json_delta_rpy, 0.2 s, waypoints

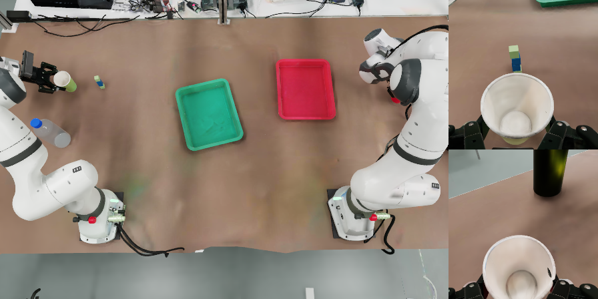R 488 -810 83, -35 -65 -67, -87 49 -3, 69. L 556 746 89, 10 -74 -67, -99 -11 -2, 68. Camera -177 -13 1245, 32 1 -95, 0 -100 -2

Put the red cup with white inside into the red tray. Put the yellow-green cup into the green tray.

{"right": {"position": {"x": -11.7, "y": 6.8, "z": 35.8}, "rotation": {"roll": 0.8, "pitch": 1.4, "yaw": 0.4}, "grip": 0.78}, "left": {"position": {"x": -9.9, "y": -2.5, "z": 33.5}, "rotation": {"roll": 0.0, "pitch": 1.8, "yaw": 0.0}, "grip": 0.78}}
